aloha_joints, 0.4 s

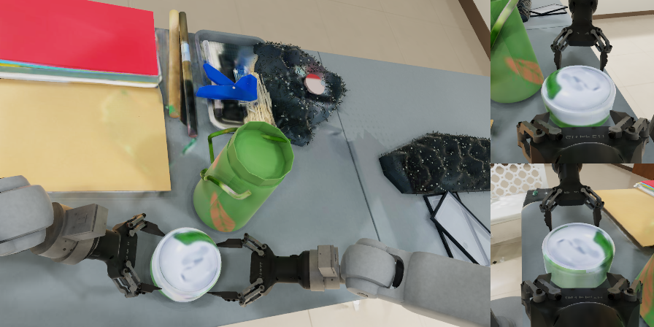R joints -34 16 -55 115 35 2 -16, 277 -92 55, 23 78 -58, 96 -28 0, 90. L joints 2 -35 81 -101 -43 -6 33, 300 2 60, -15 -81 -57, -98 18 0, 97. Camera 145 196 811, 39 -44 -81, -19 -90 40
[0.027, -0.608, 1.412, -1.764, -0.743, -0.102, 0.576, 0.95, -0.597, 0.280, -0.965, 2.013, 0.618, 0.038, -0.286, 0.88]

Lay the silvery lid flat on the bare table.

[0.087, -0.631, 1.385, -1.721, -0.715, -0.118, 0.572, 0.85, -0.613, 0.317, -0.977, 1.967, 0.597, 0.063, -0.275, 0.85]
